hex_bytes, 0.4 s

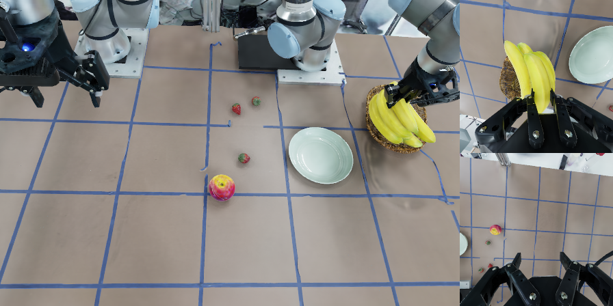R -251 424 329, -5 100 -5, -99 -5 -10, 88. L 508 622 532, 12 98 14, -98 14 -17, 35. Camera 802, 6 87 49, 100 -6 0

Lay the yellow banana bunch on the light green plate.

800800800800800800000954D817AC9E87FB7DAFFF
